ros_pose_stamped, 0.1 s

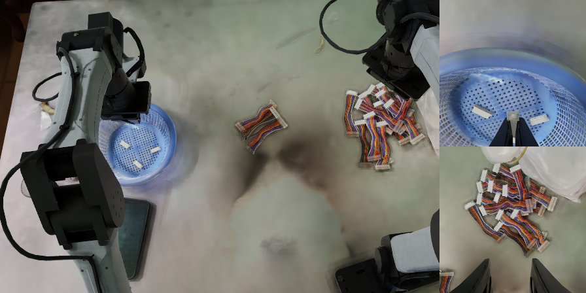R 276 -320 193, 10 -22 -97, -90 -44 0, 31. L 437 136 67, -3 1 -100, -32 -95 0, 6. Camera 2 -2 864, 37 -1 -93, -30 -95 -11
right_pose: {position: {x: 0.2756, y: -0.3200, z: 0.1929}, orientation: {x: 0.843, y: -0.525, z: 0.101, w: 0.065}}
right_gripper: {position: 0.0307}
left_pose: {position: {x: 0.4370, y: 0.1358, z: 0.0673}, orientation: {x: -0.987, y: 0.161, z: 0.016, w: 0.003}}
left_gripper: {position: 0.0063}

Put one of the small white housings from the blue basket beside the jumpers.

right_pose: {position: {x: 0.2757, y: -0.3200, z: 0.1930}, orientation: {x: 0.843, y: -0.525, z: 0.102, w: 0.065}}
right_gripper: {position: 0.0317}
left_pose: {position: {x: 0.4385, y: 0.1346, z: 0.0762}, orientation: {x: -0.987, y: 0.161, z: 0.004, w: 0.003}}
left_gripper: {position: 0.0038}
